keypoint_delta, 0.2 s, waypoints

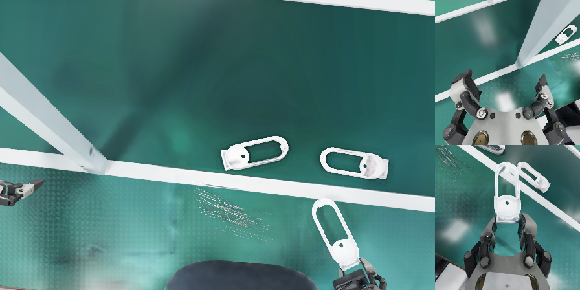R 309 1235 11, -21 55 81, 88 -25 40, 47. L -413 1061 213, 38 61 70, 88 -1 -47, 121. Camera 1312, 0 97 23, 100 0 0

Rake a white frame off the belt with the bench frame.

R497506495538488516464511481
